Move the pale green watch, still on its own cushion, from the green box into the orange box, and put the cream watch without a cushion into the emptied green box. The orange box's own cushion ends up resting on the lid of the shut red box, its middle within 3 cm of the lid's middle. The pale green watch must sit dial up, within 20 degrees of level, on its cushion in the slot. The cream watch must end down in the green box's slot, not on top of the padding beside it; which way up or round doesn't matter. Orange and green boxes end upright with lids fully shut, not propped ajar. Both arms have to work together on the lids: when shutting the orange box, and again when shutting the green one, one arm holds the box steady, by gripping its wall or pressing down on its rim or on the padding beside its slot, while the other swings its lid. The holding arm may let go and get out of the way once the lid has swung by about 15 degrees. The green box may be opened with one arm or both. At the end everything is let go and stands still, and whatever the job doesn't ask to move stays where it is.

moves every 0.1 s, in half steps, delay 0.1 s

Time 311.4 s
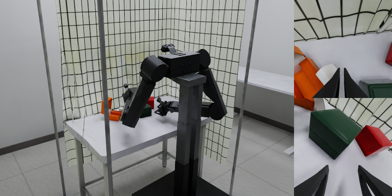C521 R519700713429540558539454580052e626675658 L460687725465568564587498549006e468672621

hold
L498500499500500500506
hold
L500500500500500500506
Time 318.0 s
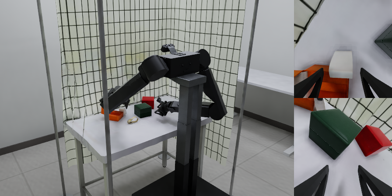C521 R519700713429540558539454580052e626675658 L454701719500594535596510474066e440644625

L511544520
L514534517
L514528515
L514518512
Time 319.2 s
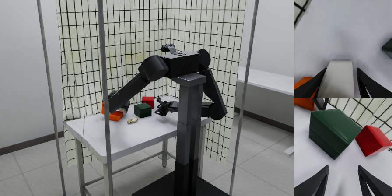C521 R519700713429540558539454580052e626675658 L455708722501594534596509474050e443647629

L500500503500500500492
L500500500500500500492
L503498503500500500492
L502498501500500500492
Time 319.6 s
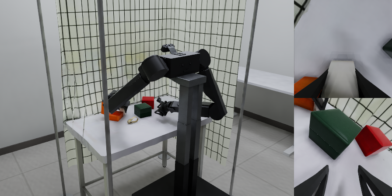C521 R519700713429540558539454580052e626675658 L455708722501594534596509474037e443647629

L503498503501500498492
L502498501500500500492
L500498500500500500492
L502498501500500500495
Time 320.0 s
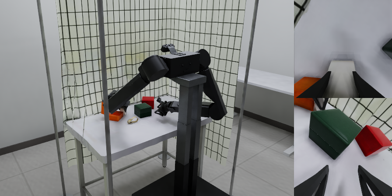C521 R519700713429540558539454580052e626675658 L455708722501594534596509474031e443647630

L500498500500500500495
L492484503503498500506
L485470505504496501500
L491452508
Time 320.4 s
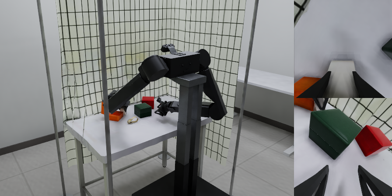C521 R519700713429540558539454580052e626675658 L456707722501594533596508475031e442646630

L495436512
L515426529513504501500
L535428539520504499500
L545440542524504497500
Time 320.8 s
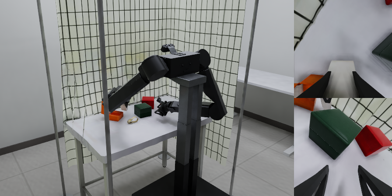C521 R519700713429540558539454580052e626675658 L458697726501592538596509475031e442645631

L556448549528506495500
L554454547527504494500
L551460542524504494500
L550464540524504494500
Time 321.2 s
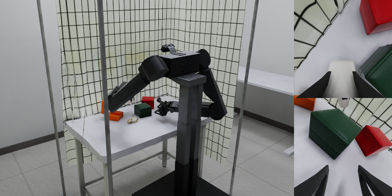C521 R519700713429540558539454580052e626675658 L470687737506582556596511474031e445648634

L551462542523502491500
L553466543525504490500
L555472543525504490500
L545482537521502491500
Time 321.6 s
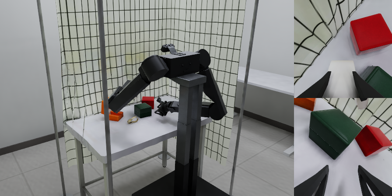C521 R519700713429540558539454580052e626675658 L479681745512572568596509473031e449650638

L547492538522504490500
L547502543523504488500
L536514534515502489500
L536518534514502491500
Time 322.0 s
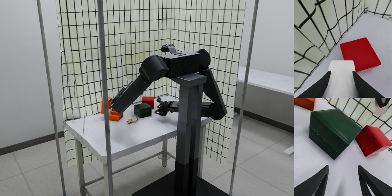C521 R519700713429540558539454580052e626675658 L490678754521558579595506471031e454654642

L534516537516502490500
L536518534513502488500
L520518517505500494500
L511518512504500495500
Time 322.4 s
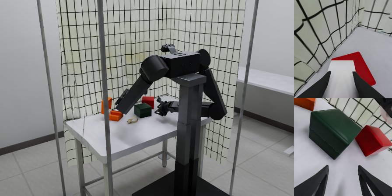C521 R519700713429540558539454580052e626675658 L497679761526547584595503469031e460657646

L511514515507500495500
L517516517504500495500
L518512513504502495500
L511512509504502495500
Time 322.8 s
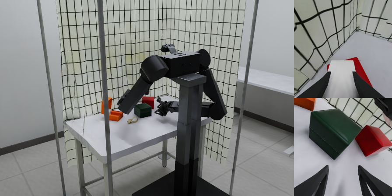C521 R519700713429540558539454580052e626675658 L501678764529541587595501468031e462657648

L505514507503500497500
L505514507501500498500
L510512506503500497500
L512512508503500497500e517510504
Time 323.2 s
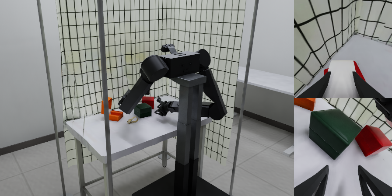C521 R519700713429540558539454580052e626675658 L502679766530537588595500468031e464658650

L507514504
L502512501
L490506499
L490504499
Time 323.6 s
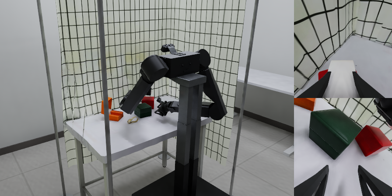C521 R519700713429540558539454580052e626675658 L505680767531536588594499467031e466659651

L490504499
L490504499
L493506499
L496506499
L497504497
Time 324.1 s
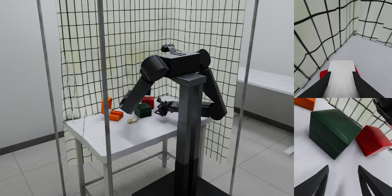C521 R519700713429540558539454580052e626675658 L504680767531536588594499467031e466659651

L497502497
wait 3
L502504501
L505508504
L505518504
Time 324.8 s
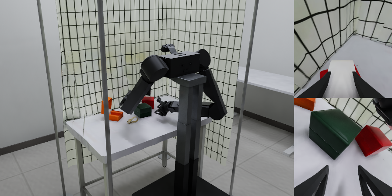C521 R519700713429540558539454580052e626675658 L504681767531536588595499467031e466659650

L507522504
L511526502
L513528503
L513528501
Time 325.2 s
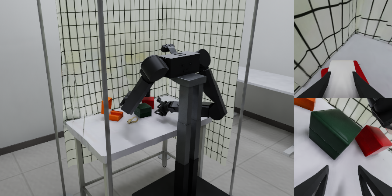C521 R519700713429540558539454580052e626675658 L502685767530536589595499469031e466659651

L513526501
L513516501
L513510503
L516504503500502500527
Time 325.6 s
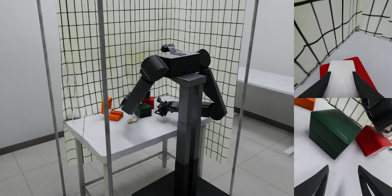C521 R519700713429540558539454580052e626675658 L502688767529536588595499469031e467660651

L514504502500502500527
L514502502500502500516
L514502502
L514502502
